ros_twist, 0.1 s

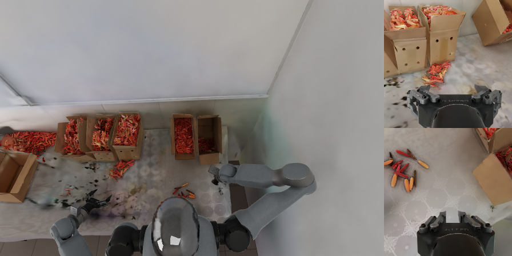R 365 -211 138, 26 14 -96, 86 -49 16, 27. L 302 467 192, 76 -31 -57, -38 -93 0, 102. Camera -84 -37 1446, 55 -4 -83, -6 -100 1

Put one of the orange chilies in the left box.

right_twist: {linear: {x: 0.042, y: 0.231, z: -0.081}, angular: {x: -0.47, y: 0.52, z: 1.98}}
right_gripper: {position: 0.026}
left_twist: {linear: {x: 0.000, y: 0.000, z: 0.000}, angular: {x: 0.00, y: 0.00, z: 0.00}}
left_gripper: {position: 0.102}
